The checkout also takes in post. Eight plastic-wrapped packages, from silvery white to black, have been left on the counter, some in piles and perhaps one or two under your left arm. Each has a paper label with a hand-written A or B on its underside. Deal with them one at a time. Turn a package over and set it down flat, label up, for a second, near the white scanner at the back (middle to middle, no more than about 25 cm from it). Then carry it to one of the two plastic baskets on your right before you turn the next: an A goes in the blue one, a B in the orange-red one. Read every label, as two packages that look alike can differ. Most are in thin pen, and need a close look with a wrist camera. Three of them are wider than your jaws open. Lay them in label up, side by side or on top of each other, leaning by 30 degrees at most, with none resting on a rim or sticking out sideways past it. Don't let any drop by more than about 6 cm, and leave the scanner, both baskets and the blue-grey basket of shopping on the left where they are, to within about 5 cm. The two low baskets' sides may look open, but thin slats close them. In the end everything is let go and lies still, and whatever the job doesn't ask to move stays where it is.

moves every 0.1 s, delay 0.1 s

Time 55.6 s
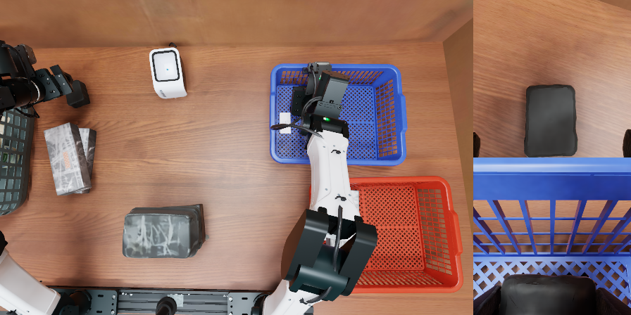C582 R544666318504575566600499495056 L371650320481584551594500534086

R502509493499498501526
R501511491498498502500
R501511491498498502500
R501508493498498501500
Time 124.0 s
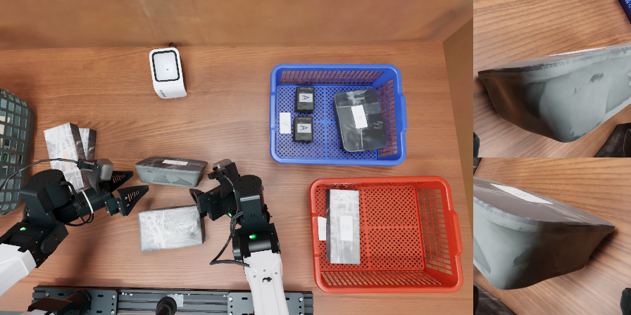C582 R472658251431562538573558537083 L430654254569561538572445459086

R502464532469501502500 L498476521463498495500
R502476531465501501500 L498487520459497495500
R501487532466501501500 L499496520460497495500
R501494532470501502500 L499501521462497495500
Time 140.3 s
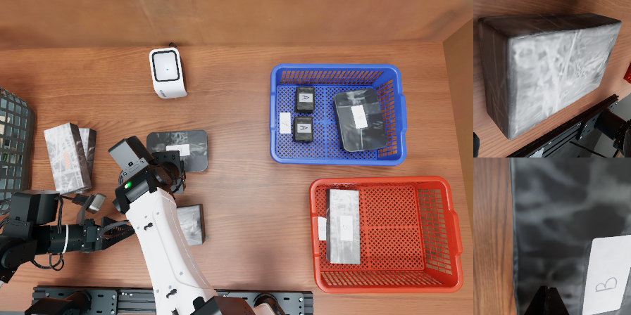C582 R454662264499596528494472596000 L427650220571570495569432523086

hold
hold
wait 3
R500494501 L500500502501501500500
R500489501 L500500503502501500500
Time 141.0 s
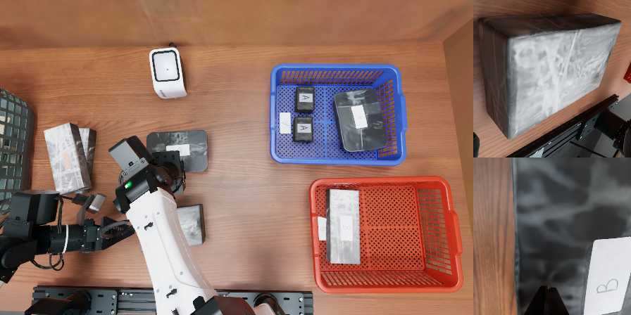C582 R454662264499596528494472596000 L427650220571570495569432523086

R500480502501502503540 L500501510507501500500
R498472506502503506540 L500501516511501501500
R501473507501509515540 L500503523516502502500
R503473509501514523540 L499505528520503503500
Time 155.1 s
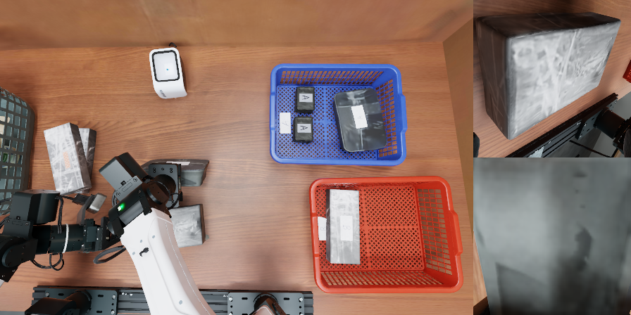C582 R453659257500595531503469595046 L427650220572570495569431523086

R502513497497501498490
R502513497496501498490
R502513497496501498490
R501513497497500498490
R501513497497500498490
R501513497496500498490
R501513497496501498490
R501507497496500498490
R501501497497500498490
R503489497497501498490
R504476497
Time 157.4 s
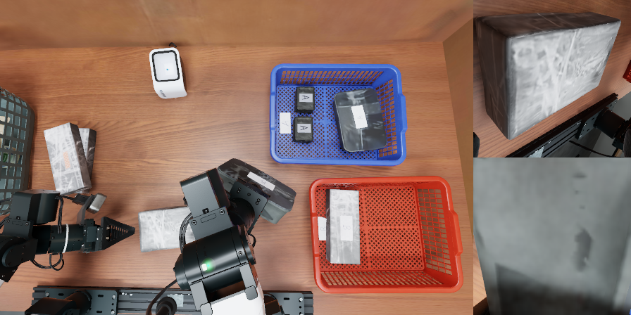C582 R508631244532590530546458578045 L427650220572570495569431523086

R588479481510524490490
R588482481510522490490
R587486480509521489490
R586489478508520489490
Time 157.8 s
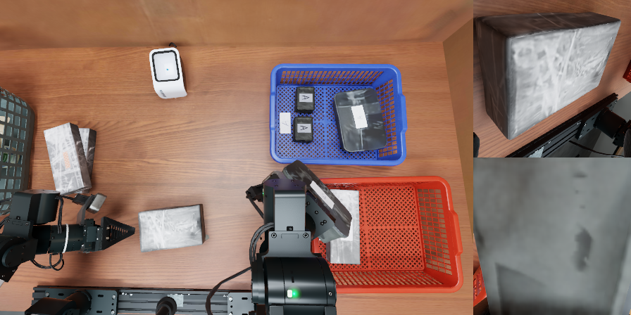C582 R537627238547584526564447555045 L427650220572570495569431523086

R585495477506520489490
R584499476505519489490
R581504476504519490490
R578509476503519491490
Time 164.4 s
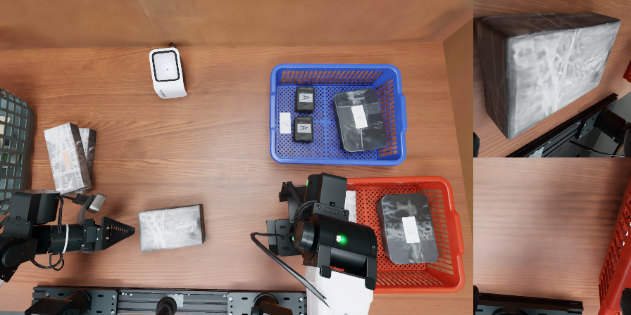C582 R523642223494599486600507507082 L427650220572570495569431523086

R396515503491508543500
R396515503490508543500
R404512500489507540500
R412509498487506537500
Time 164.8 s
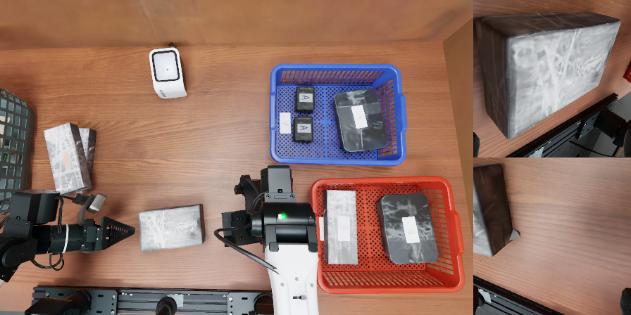C582 R493648226459590484590543505082 L427650220572570495569431523086

R435504497488506530500
R454501496488505523500
R473498497491505515500
R483498498493503510500
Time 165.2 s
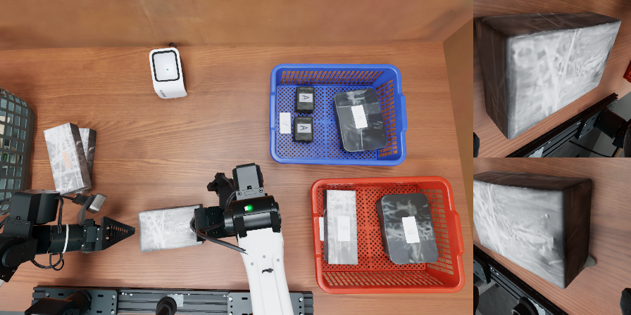C582 R476651227439577482578562500082 L427650220572570495569431523086

R490499498495502507500
R492500499496501506500
R493501499496500506500
R493501500497500506500
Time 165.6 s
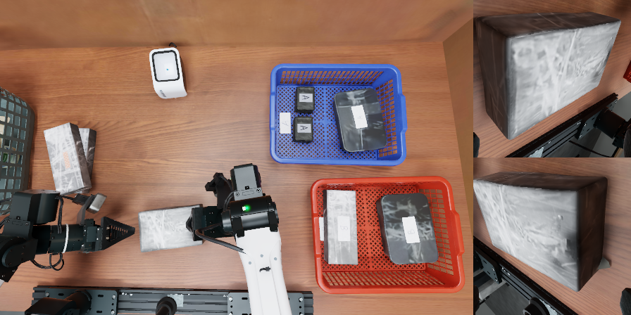C582 R473650226435573481575566496082 L427650220572570495569431523086

R495501500497500504500
R497500500499500503500
hold
hold
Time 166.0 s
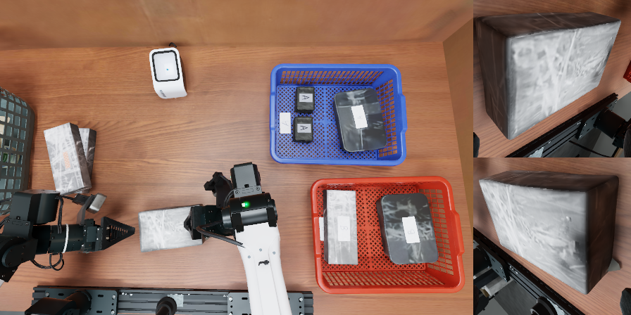C582 R472650226432570480572569494082 L427650220572570495569431523086

hold
hold
hold
hold
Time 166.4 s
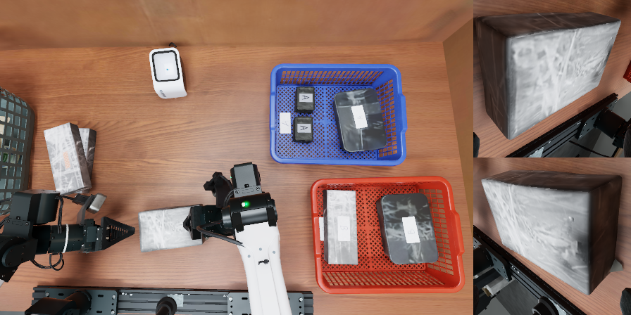C582 R471650226431569480572569494082 L427650220572570495569431523086

R500504501496500499500 L501504501495500500500
R499508502491500498500 L501508502491500499500
R497516504481500497500 L501518506480501497500
R494518510475500496500 L502524507472501495500
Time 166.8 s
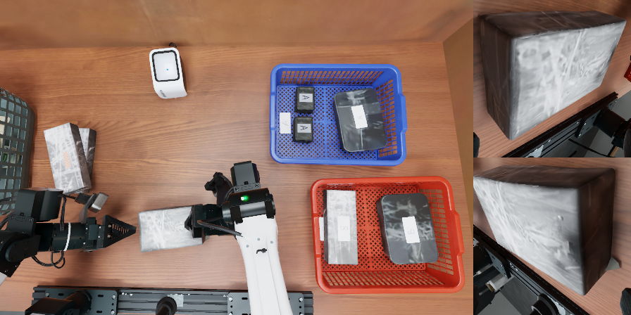C582 R471654225432568473573568488082 L427651220571569490569433527086

R489521513474500496500 L505528510471500494500
R486523513476500497500 L509527511474500494500
R479515510484501498500 L516519512482499495500
R475508509490501499500 L521512511488499496500
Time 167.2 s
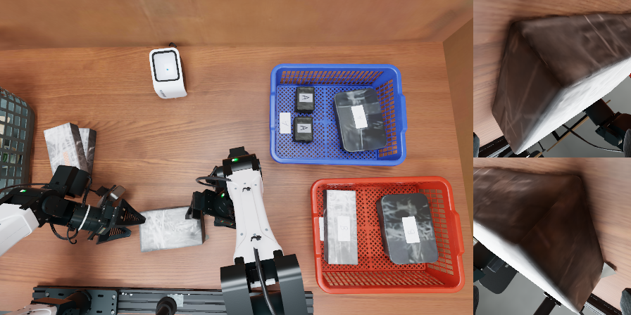C582 R469663227435558452575558469082 L428661223573560468567443547086

R471497507495502499500 L526503509493499498500
R470493507498503499500 L528499509495498499500
R476492506499503499500 L523498506495498500500
R481492507499503499500 L517499504494497500500
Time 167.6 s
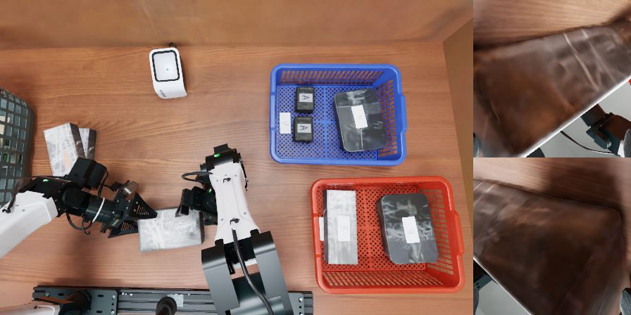C582 R462665227436556448576555466082 L435662225573558464567445549086

R483491506 L515498504496498498500
R484490506500503503500 L514497503497498496500
R484490506500503504500 L514497503498499495500
R485490506500502504500 L514496503498499495500
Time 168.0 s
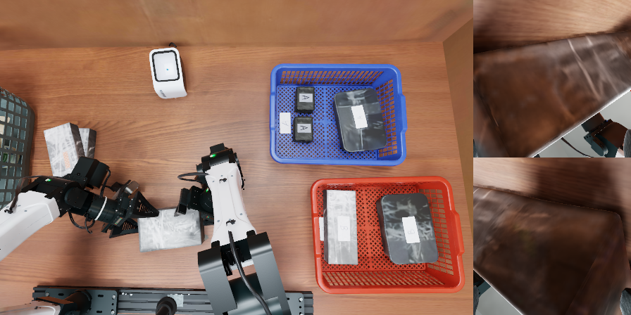C582 R461665227438558447578551465082 L435663225572560464569449552086

R485489506501502505500 L514496503498499494500
R485489506501502505500 L514496503499500494500
R484489506501502505500 L514496502499500494500
R484489506501502505500 L514496502499500494500
R485485506501502505500 L514492503499500494500
R485481506501502505500 L514488503499500494500
R485471509507502506500 L515478506504500495500
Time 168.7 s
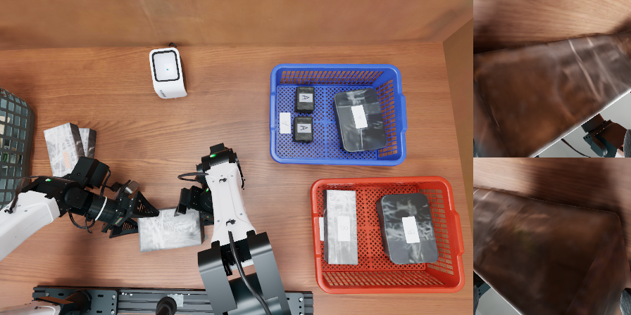C582 R461666227438558447578551464082 L435663225571560464569449552086

R485461513512502507500 L515468510510500495500
R486451519524503509500 L515458518522501496500
R486445525534504511500 L515453524531502497500
R488446523539505511500 L516456526537503498500
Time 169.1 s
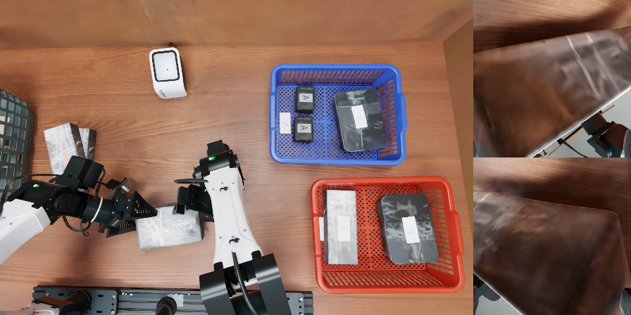C582 R462660231438566457578557475082 L436657228569566472571443542086

R490451518538505511500 L517460524539504499500
R491459514537505511500 L517469520539505499500
R490465511536503512500 L516478514538506499500
R489473510536502511500 L515490511536507499500
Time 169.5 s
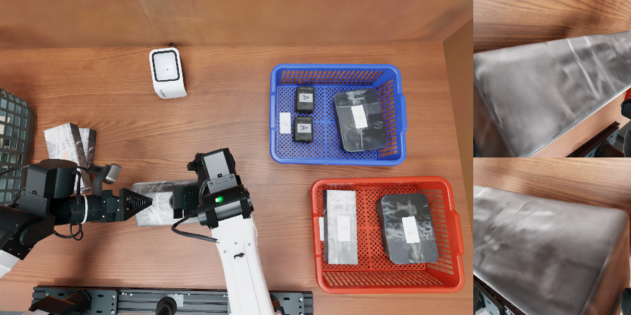C582 R463651241435576498576565505082 L437646240566574507574433508086

R488479509536500510500 L514498510537509500500
R488487507537499509500 L513506509537509501500
R487493507537498508500 L513512509538510502500
R487499505534496507500 L512518507535510502500
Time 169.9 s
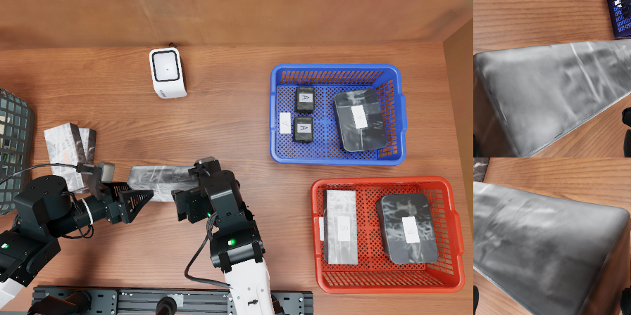C582 R464650250434566537576558531082 L438645249566564540575439474086

R487504504532495505500 L512522505532511503500
R487510499523494503500 L513529499521510503500
R487518495513494501500 L513534492512510504500
R487518493506494500500 L514531488504509502500
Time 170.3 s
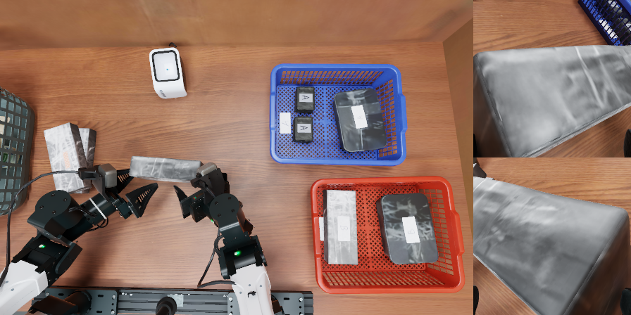C582 R464653254434547559575545548082 L438650255566546560575455452086

R487513494503494501500 L514525488501509501500
R488505494502494502500 L513517488499508499500
R490500495502494502500 L512512488499508499500
R496498496500494502500 L506508489499508498500
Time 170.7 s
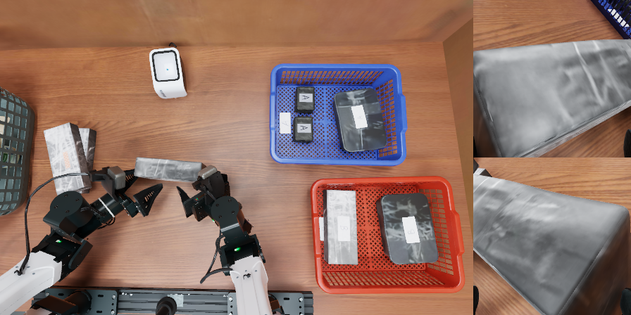C582 R464659254435545561576542551082 L438657255565545561576459449086

R503498497500494502500 L499507490498508498500
R512497500499495502500 L490506492497507498500
R519496503499496502500 L482506495497506498500
R521489508496498502500 L480499499493504499500
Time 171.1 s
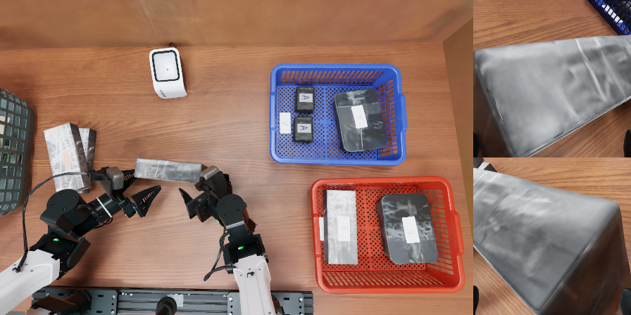C582 R466660253432546557573543553082 L436657255569545557573457446086

R518480511493498502500 L483491502490503499500
R509460518489499502500 L491472509486503498500
R503444524487499503500 L496458515483502497500
R501442528481500503500 L498457518476501496500
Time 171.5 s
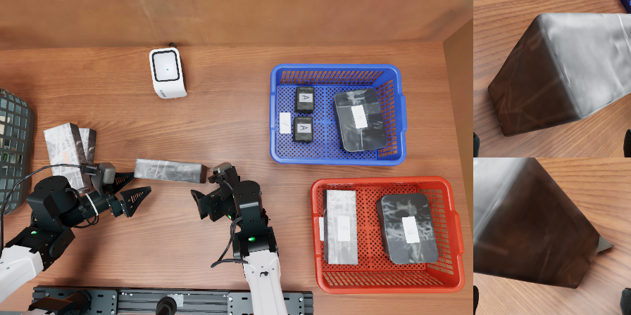C582 R472662251432559543573555541082 L430658253569558543572446457086

R502446529475501503500 L499461519471500496500
R502459530469501502500 L498474522465499496500
R502474529465501502500 L498488522459498496500
R501487528465502501500 L498500522459497496500
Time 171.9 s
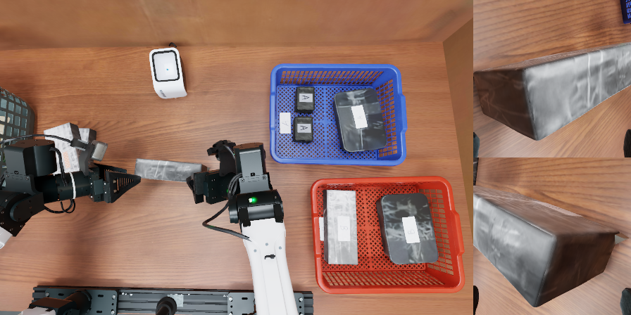C582 R473650255431571514573567514082 L430646256569571515572433481086

R501493528467502501500 L500506523461497496500
R501496525476502501500 L500508520470497497500
R501498523485501502500 L501510517479497498500
R502495516495501502500 L500507511489497498500
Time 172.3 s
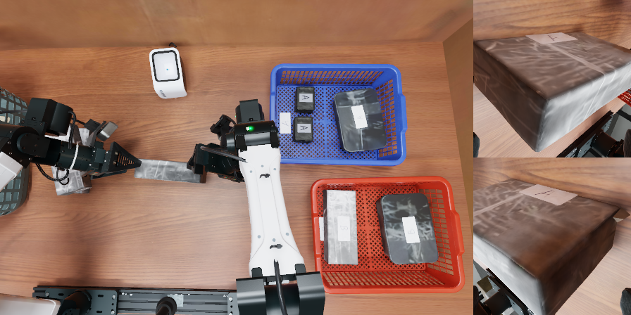C582 R473650260431570484572567484082 L430647262569571484572432511086

R502493513 L500504507494497498500
R503491509503502501500 L499504504496498499500
R503491509502502501500 L499505503496498499500
R504492509 L498506503496498500500
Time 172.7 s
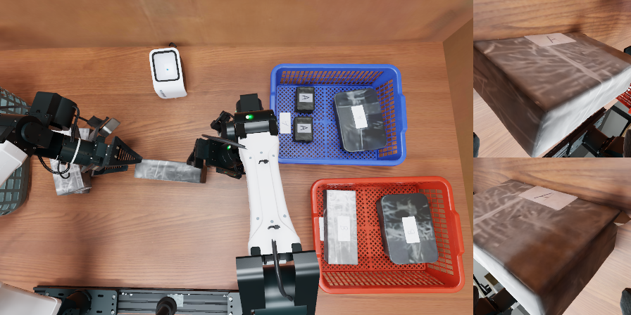C582 R473651262430569481571567481082 L430647263570569481572432514086

R503494507 L498507503496498500500
R502498503 L499505502497498500500
L499503501
hold
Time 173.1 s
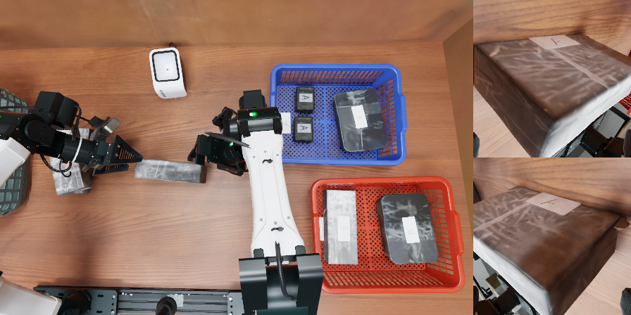C582 R473649264429569483571568482082 L430648264570569480571432517086

hold
hold
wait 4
R498504498498501500500 L502504500498501500500
R496507496495503500500 L503507500495503500500
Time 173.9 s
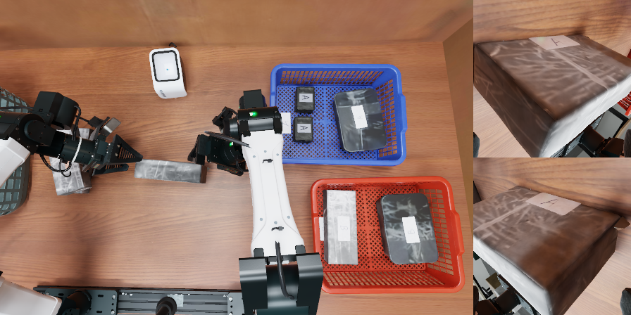C582 R473649264429569483571568481082 L430648264570568480571432518086

R490513493491505500500 L508512500491505500500
R485519489487507500500 L513515500490508500500
R478518487486506500500 L520511501494508499500
R470514486487504499500 L529505499498507499500
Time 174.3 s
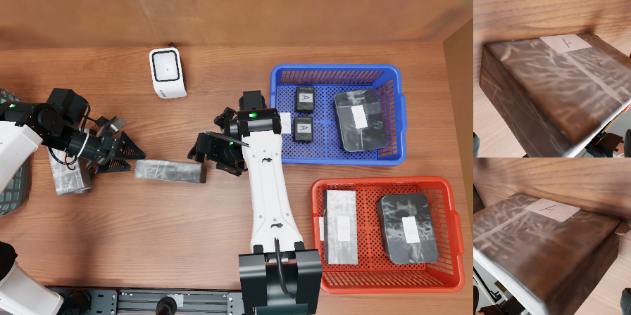C582 R473650265428568484569568476082 L430652264569566472572435525086

R467506489491502499500 L532497497500506499500
R469502491493502499500 L531493497500503499500
R478499493494502499500 L522492498
R483496494496501500500 L517490498
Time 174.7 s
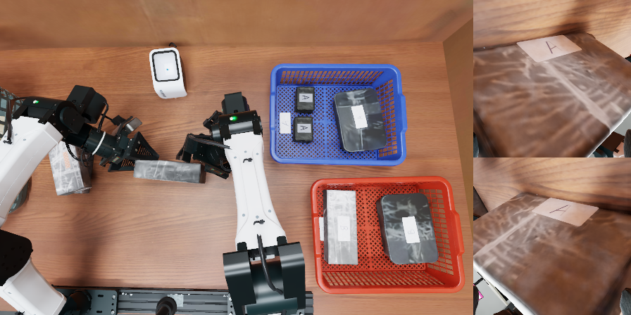C582 R465653264428567482569565468082 L437653264567566466574436522086

R484487494502498501500 L517482498504501498500
R484479495508497501500 L516474499509501497500
R485473497520494501500 L516469497521499497500
R485467499532492501500 L516462495532498496500
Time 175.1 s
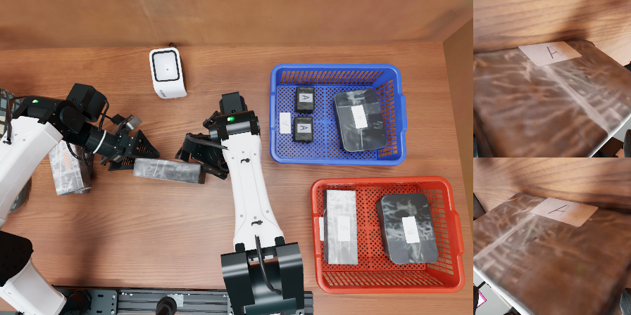C582 R464653265429568484569564467082 L438653266566569471575437521086

R485467495540490502500 L515462490538497496500
R486471490542489502500 L515467485538497497500
R487483487542488502500 L516481482537497498500
R488493487542487502500 L517492481536498500500
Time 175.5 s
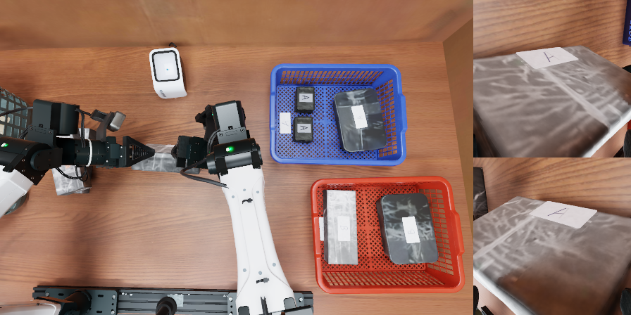C582 R464646270431571513572569502082 L438646270568572512573432492086

R488504486541486502500 L517504482536498501500
R488510485541486502500 L516511483536498503500
R487516485539486503500 L515519484535498504500
R487520485538485503500 L515523486534498505500
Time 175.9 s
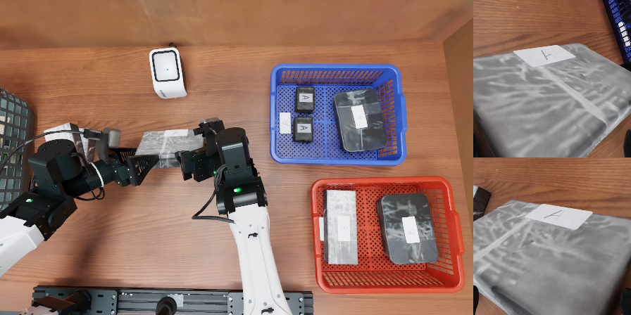C582 R465650273431558542572557539082 L439649270565558549575443468086

R487523485533485503500 L514526488531499507500
R488533483527485503500 L515534489526500508500
R488539479515486502500 L514538487517502508500
R487536477508487502500 L512534487511503508500
